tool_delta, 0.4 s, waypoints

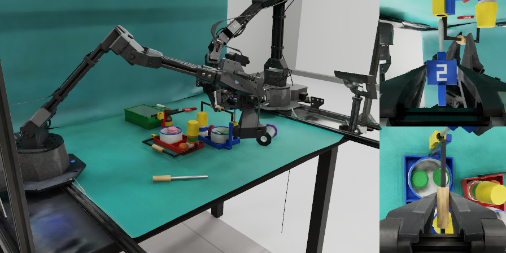R 93 345 1119, 4 86 -51, -76 -30 -57, 13. L 139 306 1040, -11 44 89, -99 1 -12, 35. Camera 463, 0 35 94, 100 0 0

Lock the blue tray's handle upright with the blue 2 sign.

R500500500500500500487 L511500505500500501489
